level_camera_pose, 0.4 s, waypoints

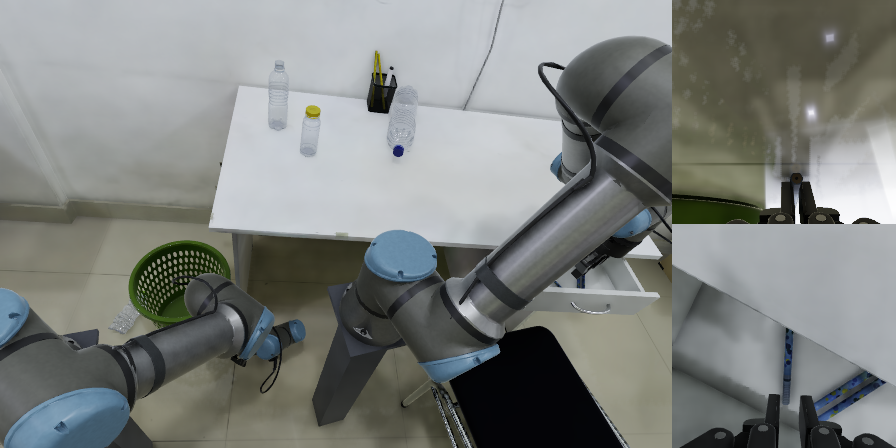R 761 779 580, -1 100 0, 88 1 48, 16. L -179 1461 578, -76 64 -7, 9 0 -100, 6. Camera 1478, 11 76 64, 99 -15 0
R690695395499600500588501548016 L455865394424564493509500400006

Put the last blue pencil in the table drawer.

R690695395500600500588500548016 L455864394424564493509500400000
